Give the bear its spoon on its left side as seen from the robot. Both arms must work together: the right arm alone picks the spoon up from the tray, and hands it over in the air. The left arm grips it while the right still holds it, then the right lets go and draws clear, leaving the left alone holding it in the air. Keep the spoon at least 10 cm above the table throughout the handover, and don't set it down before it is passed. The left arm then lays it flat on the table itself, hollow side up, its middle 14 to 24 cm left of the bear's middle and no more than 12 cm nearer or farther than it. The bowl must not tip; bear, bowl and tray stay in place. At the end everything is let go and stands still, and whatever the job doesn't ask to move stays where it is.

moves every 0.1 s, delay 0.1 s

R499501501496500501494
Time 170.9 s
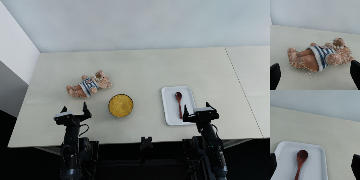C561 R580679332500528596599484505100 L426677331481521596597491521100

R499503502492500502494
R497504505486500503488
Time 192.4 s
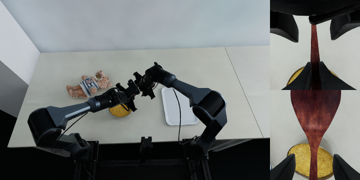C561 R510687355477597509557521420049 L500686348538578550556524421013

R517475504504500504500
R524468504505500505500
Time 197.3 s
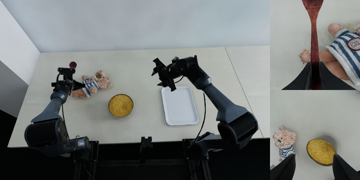C561 R529659357462589527551544426049 L408686368471573562596526513013

L462514483500488499490
L464517482500488498490
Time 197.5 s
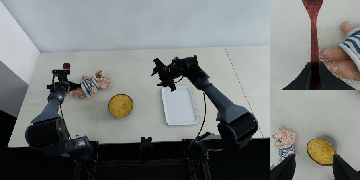C561 R529659357462589527551544426049 L402686366467573560594526521013

L467522482500489497490
L469526482500490497490
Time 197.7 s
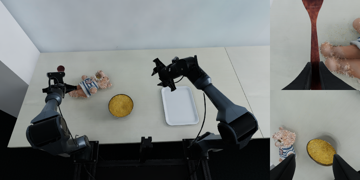C561 R529659357462589527551544426049 L395689363463572558593525528013

L472528482500491497490
L477533483500492496490
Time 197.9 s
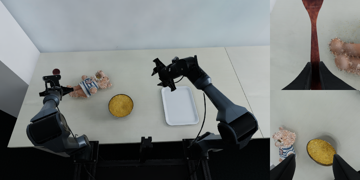C561 R529659357462589527551544426049 L390692360461573556591523534013

L481538485501493495490
L488532489501495495490
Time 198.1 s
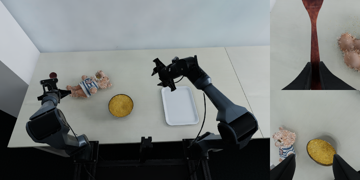C561 R529659357462589527551544426049 L386697357460573555590521538013

L494532492501497495490
L498534493502498494490
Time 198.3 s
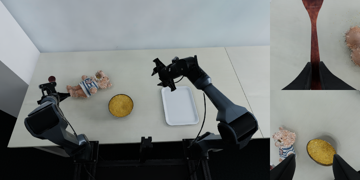C561 R529659357462589527551544426049 L383703355460574554589518541013

L502535494502499494490
L504533494502499494490
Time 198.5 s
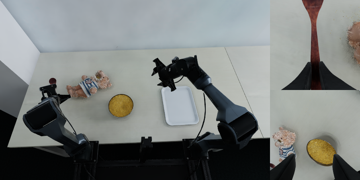C561 R529659357462589527551544426049 L383708355462574555590515542013

L505528495501500495490
L505525496501500495490
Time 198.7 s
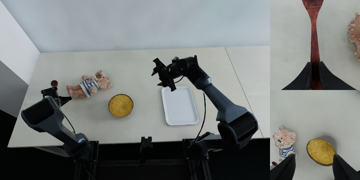C561 R529659357462589527551544426049 L384713354464575556590511542013

L506524496501499495490
L507522495501500495490
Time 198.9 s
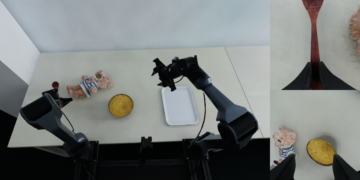C561 R529659357462589527551544426049 L384716354466575556590509543013

L506517495501500496490
L505514495501500497490
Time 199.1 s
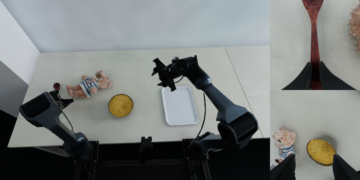C561 R529659357462589527551544426049 L385719354467575557590506543013

L505513496500500497490
L506513496
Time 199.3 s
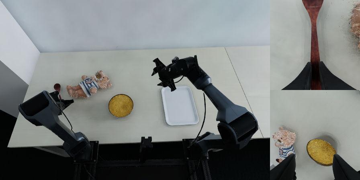C561 R529659357462589527551544426049 L385721354468575558590504543013

L506513495500500497490
L505510495
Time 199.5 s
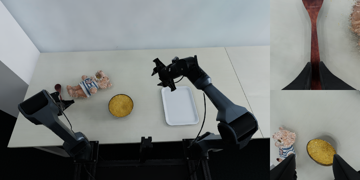C561 R529659357462589527551544426049 L386723354469575558590503543013

L504510495
L505510495500499498490
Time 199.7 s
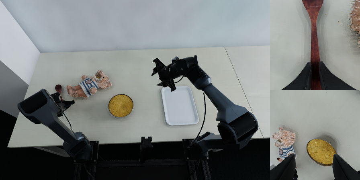C561 R529659357462589527551544426049 L386724353470575559590502544013

L505509495
L504507495
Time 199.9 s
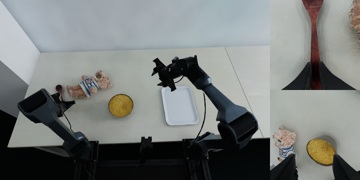C561 R529659357462589527551544426049 L386725353470575559590501544013

L503505495
L502504495
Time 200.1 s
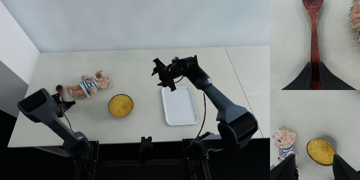C561 R529659357462589527551544426049 L387725353471575560590500544013

L502504496
L502504495
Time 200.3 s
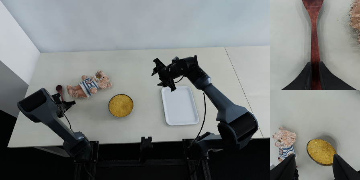C561 R529659357462589527551544426049 L387725353471575560590500544013

L502503496
L502503497
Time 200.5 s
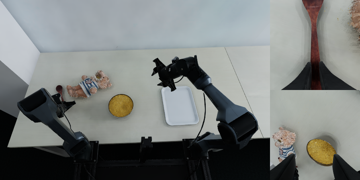C561 R529659357462589527551544426049 L387726353470575560590500544013

L502503497
L502503497
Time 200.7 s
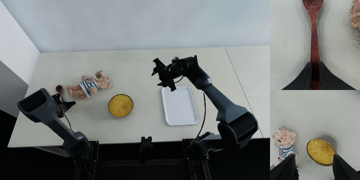C561 R529659357462589527551544426049 L387726353470575560590500544013

L502503497
L501502498
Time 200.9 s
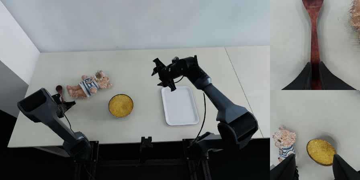C561 R529659357462589527551544426049 L387726353470574560590501544013

L501502498
L501502498
L501502498
L501502498
L501502498
L501502498
L501502498
L501502499
L501501499
L501502499
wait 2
L501501499499500499523
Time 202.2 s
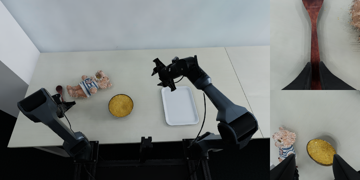C561 R529659357462589527551544426049 L387726353470575560590501544013

L501500499499500499523
L500498501500500500518
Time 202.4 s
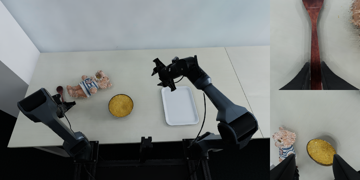C561 R529659357462589527551544426049 L387727352471576558590501544025

L498494505
L497485505505500503500
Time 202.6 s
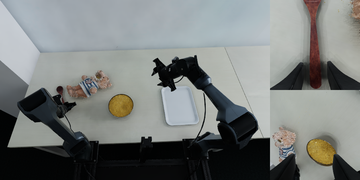C561 R529659357462589527551544426049 L388727351472577557590501544035

L496477505507500504500
L496463505510500507500
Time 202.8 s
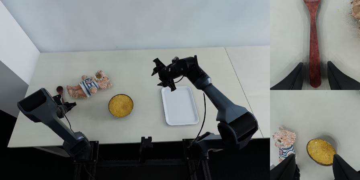C561 R529659357462589527551544426049 L388727351472577557590501544035

L494450508513500510500
L495443507515499512500
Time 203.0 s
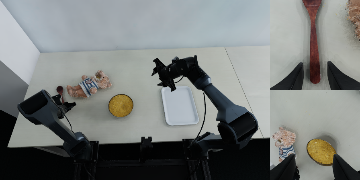C561 R529659357462589527551544426049 L388723350469574559590502544035

L496440505516499512500
L497446503515500511500
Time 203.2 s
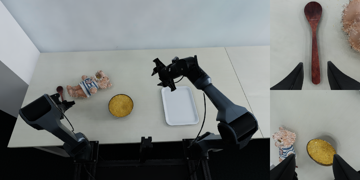C561 R529659357462589527551544426049 L388715350465569564590504544035

L497451503513500510500
L497466504510500507500
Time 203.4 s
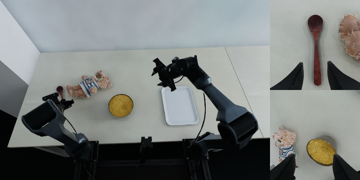C561 R529659357462589527551544426049 L388708350462563567589506545035

L497477505507500505500
L497484506506500503500
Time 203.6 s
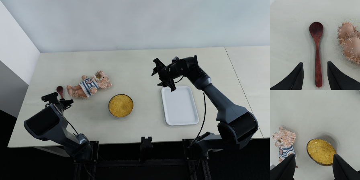C561 R529659357462589527551544426049 L388705349460561569589507545035

L497485506505500503500
L496485507505500503500
